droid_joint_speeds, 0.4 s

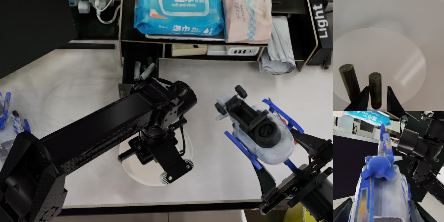R joints -7 19 17 2 -41 162, 233 -215 255, 82 57 -2, -55 78 -31, 68. L joints -48 134 112 -69 -2 101, 311 -23 18, -1 2 -100, -52 85 2, 22. Camera -5 -2 849, 45 -6 -89, -4 -100 5

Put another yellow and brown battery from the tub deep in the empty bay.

[0.00, 0.00, 0.00, 0.00, 0.00, 0.00, 0.67, 0.00, -0.01, -0.03, 0.03, -0.01, -0.01, 1.00]
